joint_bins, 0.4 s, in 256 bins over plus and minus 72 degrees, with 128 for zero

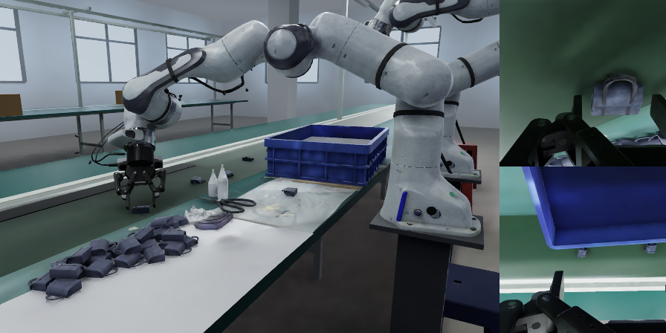R joints -3 -62 -9 -161 -3 127 -9, 351 -366 392, 49 1 -87, 0 100 1, 88. L joints 10 62 8 -62 24 105 -128, 630 613 18, -40 42 -82, -74 -68 1, 63. Camera -114 1270 335, 51 -83 -22, -85 -52 0

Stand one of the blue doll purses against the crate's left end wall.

128 128 128 128 128 128 128 255 128 125 128 125 129 128 130 6
